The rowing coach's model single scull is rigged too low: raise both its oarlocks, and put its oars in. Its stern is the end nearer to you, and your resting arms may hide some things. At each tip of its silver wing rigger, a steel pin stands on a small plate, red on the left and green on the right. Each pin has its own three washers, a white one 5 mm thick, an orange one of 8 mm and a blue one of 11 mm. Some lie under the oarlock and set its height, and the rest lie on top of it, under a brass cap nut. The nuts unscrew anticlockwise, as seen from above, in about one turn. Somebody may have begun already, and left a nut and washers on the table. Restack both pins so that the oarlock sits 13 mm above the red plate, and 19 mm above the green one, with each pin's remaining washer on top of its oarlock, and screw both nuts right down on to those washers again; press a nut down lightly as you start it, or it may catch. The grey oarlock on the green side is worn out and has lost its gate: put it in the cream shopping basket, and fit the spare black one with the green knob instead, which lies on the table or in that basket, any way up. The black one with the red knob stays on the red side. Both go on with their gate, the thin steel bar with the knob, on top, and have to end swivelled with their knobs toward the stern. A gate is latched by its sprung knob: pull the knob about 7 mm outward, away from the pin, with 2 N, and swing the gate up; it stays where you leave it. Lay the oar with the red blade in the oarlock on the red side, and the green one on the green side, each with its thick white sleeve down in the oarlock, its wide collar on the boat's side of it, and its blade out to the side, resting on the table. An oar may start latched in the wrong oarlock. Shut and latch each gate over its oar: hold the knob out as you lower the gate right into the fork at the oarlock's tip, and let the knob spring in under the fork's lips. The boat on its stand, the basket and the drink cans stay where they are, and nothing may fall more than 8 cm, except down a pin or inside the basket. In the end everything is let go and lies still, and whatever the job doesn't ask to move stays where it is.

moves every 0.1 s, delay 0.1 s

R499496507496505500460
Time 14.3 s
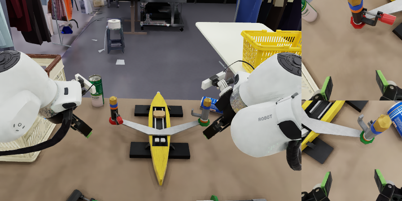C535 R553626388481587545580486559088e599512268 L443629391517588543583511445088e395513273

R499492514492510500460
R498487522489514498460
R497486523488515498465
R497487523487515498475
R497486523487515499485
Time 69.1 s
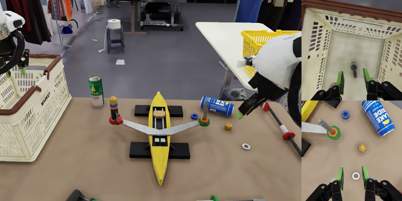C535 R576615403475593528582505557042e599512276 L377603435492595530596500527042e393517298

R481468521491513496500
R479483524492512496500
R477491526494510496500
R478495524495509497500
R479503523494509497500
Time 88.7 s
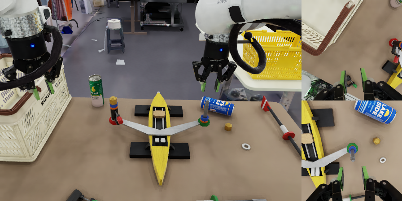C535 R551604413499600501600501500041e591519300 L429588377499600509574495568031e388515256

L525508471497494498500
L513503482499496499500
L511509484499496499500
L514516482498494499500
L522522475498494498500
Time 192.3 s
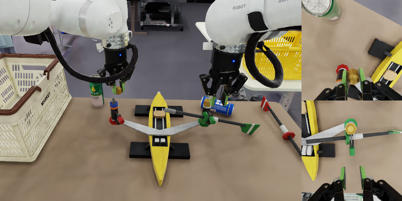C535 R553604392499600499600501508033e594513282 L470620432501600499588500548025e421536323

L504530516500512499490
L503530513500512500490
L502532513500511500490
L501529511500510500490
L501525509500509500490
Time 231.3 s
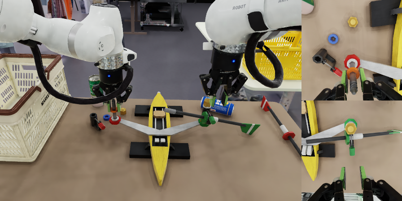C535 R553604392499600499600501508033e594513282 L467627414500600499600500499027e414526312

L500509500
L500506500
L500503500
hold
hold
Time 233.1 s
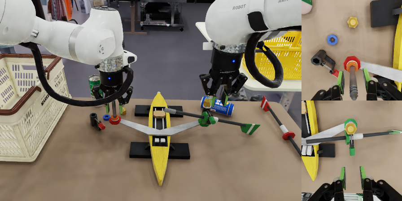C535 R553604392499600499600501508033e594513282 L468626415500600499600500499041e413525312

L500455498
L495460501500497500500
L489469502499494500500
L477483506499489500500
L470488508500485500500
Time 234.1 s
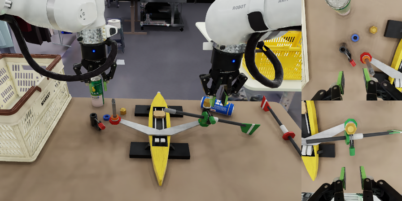C535 R553604392499600499600501508033e594513282 L451611419499600499595501530041e409523309

L493528502500483499500
L493529502501486500500
L494524502501489500500
L497518502501491500500
L497514501500493500500
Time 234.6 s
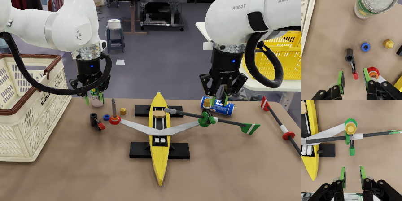C535 R553604392499600499600501508033e594513282 L448624420500600499585501552041e409524311

L497513501500494500500
L498511501500495499500
L499508501501496499500
L498507501500497499500
L498507501500497500500
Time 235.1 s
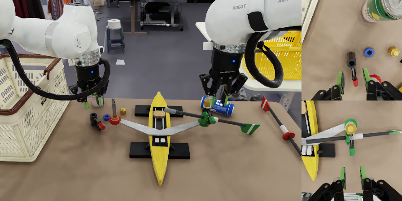C535 R553604392499600499600501508033e594513282 L446629421500600499581500559041e409525313

L499507501500496500500
L499507501501497500500
L500504500
hold
hold
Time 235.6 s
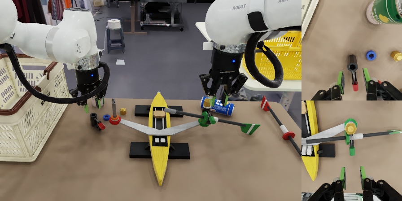C535 R553604392499600499600501508033e594513282 L446631421500600499578500562041e410525314

hold
hold
hold
hold
L499509500
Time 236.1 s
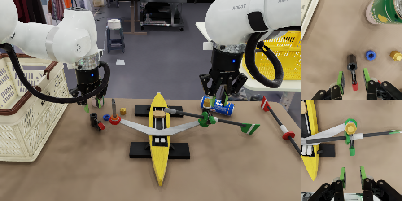C535 R553604392499600499600501508033e594513282 L446631421500600499578500562041e410525314

L499516500
L500515501
L501512501
L500508501
L500511500
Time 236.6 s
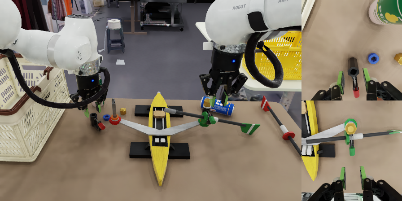C535 R553604392499600499600501508033e594513282 L445637421500600499578501562041e410526315

L501511501
L501506501
L501505501
L501506501
L501507501
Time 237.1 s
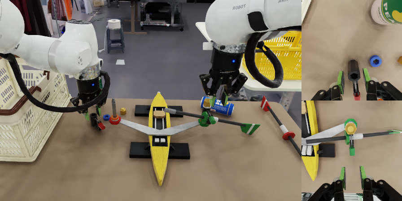C535 R553604392499600499600501508033e594513282 L445641421500600499578501562041e411527316

L501506501
L500504501
L500502501500501499460
L501502501500501499460
L501501501500500499463
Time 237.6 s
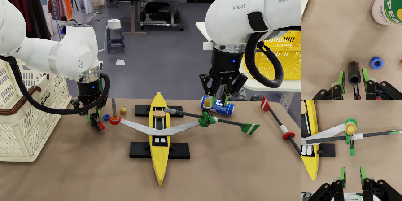C535 R553604392499600499600501508033e594513282 L445642421500600499579500562028e411528317

L501501501500500499473
L501501500500500499475
L500501500500500500475
L500501500500500500475
hold
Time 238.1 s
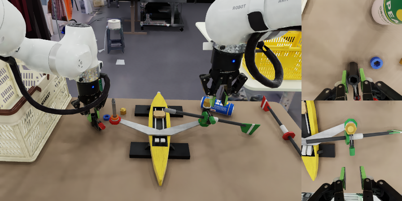C535 R553604392499600499600501508033e594513282 L445642421501600499579500562025e411527316

L500489500
L500477500
L503458498500498500490
L505449496500495500490
L508444496500493501490
L510443496499492501490
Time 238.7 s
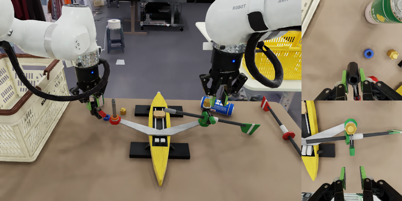C535 R553604392499600499600501508033e594513282 L448623420502600500575498566025e409524311

L511445496499491501490
L511450496499491500490
L514463495500493500490
L517471494500495501490
L523487492499496501490
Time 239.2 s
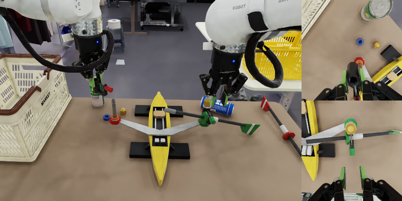C535 R553604392499600499600501508033e594513282 L455601418502600500565499576025e409522307

L522497493499496501490
L519503495500496500490
L515502497
L508498497
L505502498500499500490
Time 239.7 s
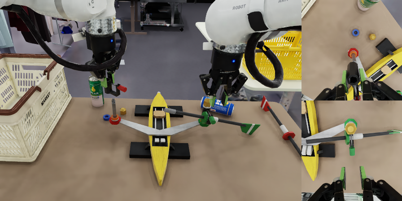C535 R553604392499600499600501508033e594513282 L464601415502600500562499579025e411522307

L503504499
L505506498500499500490
L505505498
L505504498500498500490
L504504499
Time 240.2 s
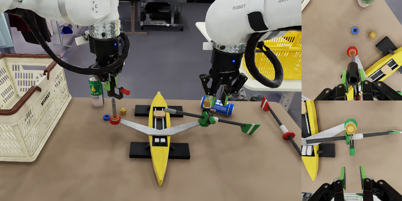C535 R553604392499600499600501508033e594513282 L466604414502600500560499580025e412523307

L504504499
L502502499
hold
L500498500
L500498500
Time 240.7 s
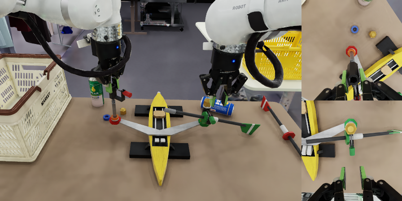C535 R553604392499600499600501508033e594513282 L467605414502600500560499580025e413523308

L500498500
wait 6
L500504499500500501490
L500508499
L500508500500500502490
L500506500501508501490
L499505499500516500490
L498505499500519499490
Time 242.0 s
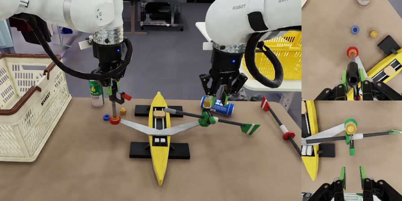C535 R553604392499600499600501508033e594513282 L467608414499600500569501573025e413523308

L497504500500519499490
L501503499500519500490
L504503498500518500490
L502503501500518500490
L499504503499519500490
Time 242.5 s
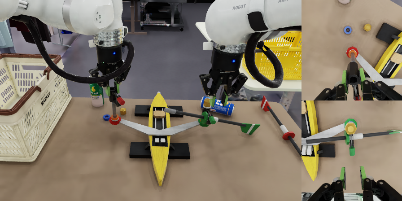C535 R553604392499600499600501508033e594513282 L467608414499600500589500545025e413523308

L501505503499519499490
L503505501499519500490
L502504499500511499490
L501505499
L501509499
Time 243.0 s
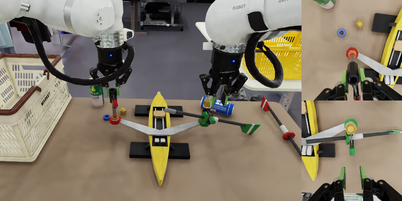C535 R553604392499600499600501508033e594513282 L467610415500600500597500523025e413523309

L501511499
L501511499
L501511499
L501511499
L501512499
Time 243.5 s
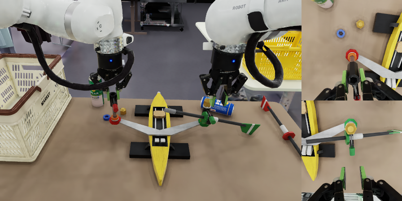C535 R553604392499600499600501508033e594513282 L467614415500600500597500523025e413524309

L501514499
L501518499
L501520498
L501518498
L501512498
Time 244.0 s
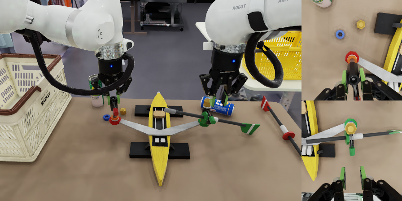C535 R553604392499600499600501508033e594513282 L467620415500600500597500523026e413524310

L501509498499501500490
L501512498
L501514498
L501512498
L500508498
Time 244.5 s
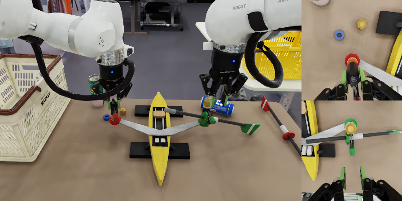C535 R553604392499600499600501508033e594513282 L467624415500600500597500523026e414525311

L500508498
L500507498
L500504498
L500501498
L501501498
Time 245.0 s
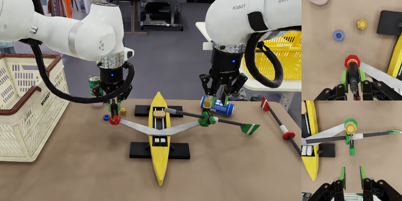C535 R553604392499600499600501508033e594513282 L467626415500600500597500523026e414525312

L500501498
L500501498
L500501498
L500501498
L500501498500501500516
L500501498500501500516
L500501498500500500516
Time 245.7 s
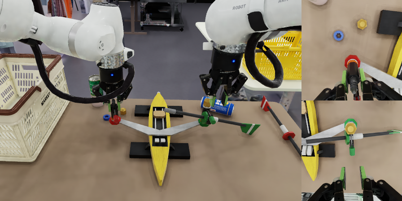C535 R553604392499600499600501508033e594513282 L467626414500600499598501522033e414525312

L501499501500500500509
L500499502
hold
hold
hold
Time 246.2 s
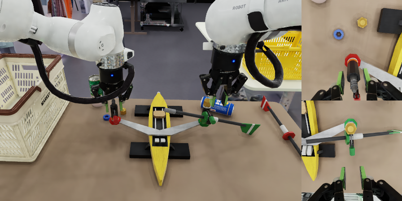C535 R553604392499600499600501508033e594513282 L467626414500600499598501522041e414525311

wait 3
L500488501
L500477500
L499465499
L499462498
L495474506500503500500
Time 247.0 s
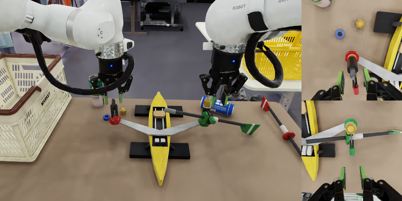C535 R553604392499600499600501508033e594513282 L467614415500600500598500522041e413525311

L490486512500507500500
L484504521500511500500
L482512525499514500500
L488510518499510500500
L492515513499510499500
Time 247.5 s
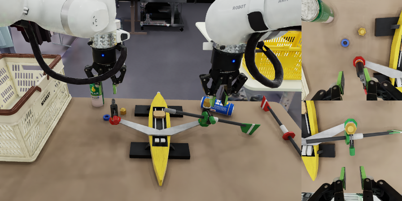C535 R553604392499600499600501508033e594513282 L460615424500600499600500504041e413527315

L494520510500515500500
L493532512500516499500
L494533510500514499500
L497524505500511499500
L498517503500509500500
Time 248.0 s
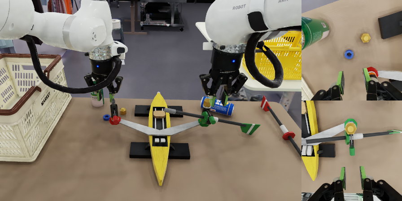C535 R553604392499600499600501508033e594513282 L457628429500600499598500478041e413531321

L498515503500507500500
L498514503501506500500
L498510502501505500500
L498508500500504500500
L499507501
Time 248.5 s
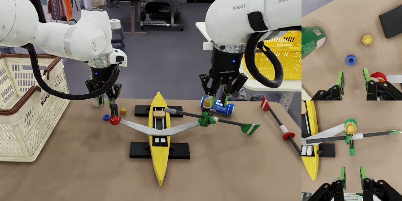C535 R553604392499600499600501508033e594513282 L457634430500600499595499468041e413533323

L499508502500503500500
L500507502500504500500
L500506501500503500500
L500504501
hold
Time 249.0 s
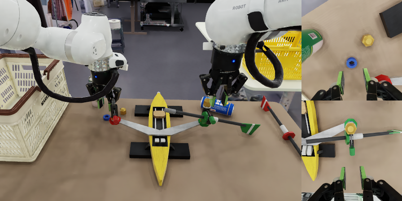C535 R553604392499600499600501508033e594513282 L456637431500600499593499464041e413534324

hold
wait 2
L499509500
L499517500
L500516501
L500511501
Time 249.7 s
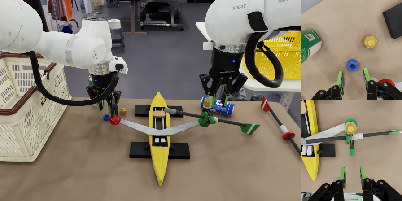C535 R553604392499600499600501508033e594513282 L456643431500600499593499464041e414535326

L500507500
L499511499
L500512500
L500507500
L499504500
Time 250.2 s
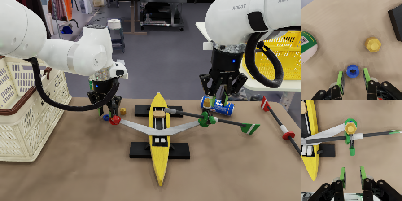C535 R553604392499600499600501508033e594513282 L456647431500600499593499464041e414536327

L499506500
L499507500
L500506501501501501500
L500504500
L500502499500500500460
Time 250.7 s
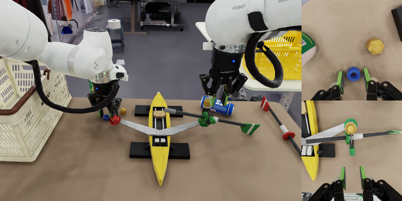C535 R553604392499600499600501508033e594513282 L456649431500600499593500463041e414537328

L500501499500499500460
L500500501500500500462
L500500500500500500472
L500500500500500500473
L500500500500500500473
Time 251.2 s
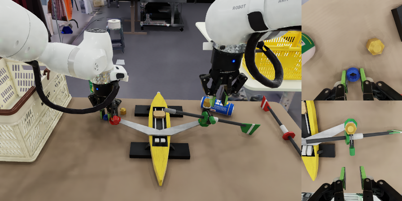C535 R553604392499600499600501508033e594513282 L456649431500600499593500463027e414536327

L500500500500500500473
hold
L500491500
L500481500
L501466498500499500490
L502460496499498500490
L504454493499496500490
L505451492500494500490
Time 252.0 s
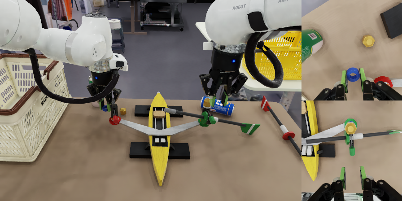C535 R553604392499600499600501508033e594513282 L457633430500600499594500466027e413533323

L506452490500494500490
L507457488499495500490
L510466485499495500490
L513469483500495500490
L513481481500496500490
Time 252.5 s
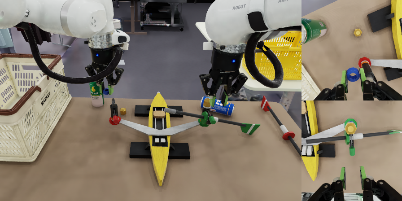C535 R553604392499600499600501508033e594513282 L462612424500600499597499476027e412527316

L510492483
L507501488500498500490
L507499491
L505496492
L503500493
